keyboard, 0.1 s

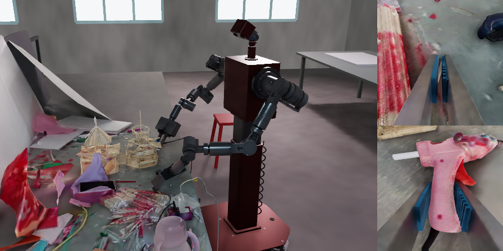R -182 871 2056, -46 76 -45, -71 -1 70, 27. L -152 872 1534, -52 74 43, 64 1 76, 4. Camera 888, 0 34 94, 100 0 0

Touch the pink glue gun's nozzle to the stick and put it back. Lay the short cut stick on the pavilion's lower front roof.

R> x27 L> d5 f1 w2 q1 x4
